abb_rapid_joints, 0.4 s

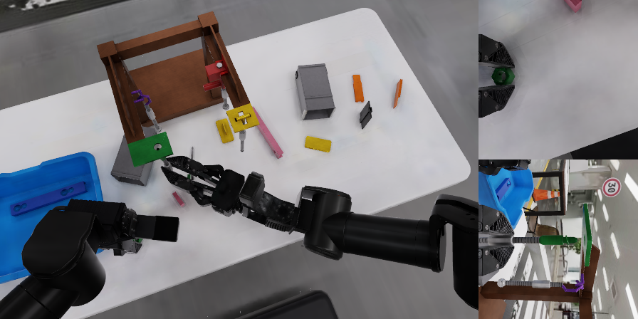R joints -33 -25 81 -68 -39 -35 -9, 490 78 156, 69 73 0, 73 -69 0, 13. L joints -45 45 -77 -97 -26 29 -69, 404 209 17, 1 1 -100, -92 39 0, 22. Camera 227 17 817, 33 -11 -94, -32 -95 0
T_ROB_R: MoveAbsJ [-33.1,-24.7,81.4,-68.4,-39.3,-34.6,-8.6], vmax, fine, tool0;
T_ROB_R: g_MoveTo 13.1;
T_ROB_L: MoveAbsJ [-45.4,45.3,-77.0,-96.9,-26.4,28.9,-68.9], vmax, fine, tool0;
T_ROB_L: g_MoveTo 21.7;

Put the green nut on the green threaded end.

T_ROB_R: g_MoveTo 0.0;
T_ROB_L: MoveAbsJ [-49.9,47.3,-76.5,-105.3,-28.7,36.1,-80.4], vmax, fine, tool0;
T_ROB_L: g_MoveTo 0.0;
